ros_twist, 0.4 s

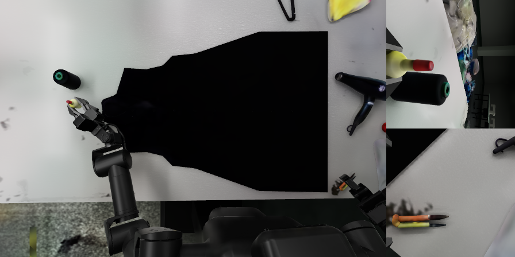R 57 -546 89, 22 -18 -96, -71 -70 -3, 103. L 374 587 69, 64 73 -26, 75 -66 0, 32. Camera 287 202 968, 0 -9 -100, 2 -100 9

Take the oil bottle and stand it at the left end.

right_twist: {linear: {x: -0.026, y: -0.044, z: -0.025}, angular: {x: 0.00, y: 0.05, z: -0.18}}
right_gripper: {position: 0.104}
left_twist: {linear: {x: 0.000, y: 0.015, z: -0.054}, angular: {x: -0.01, y: 0.00, z: 0.03}}
left_gripper: {position: 0.000}
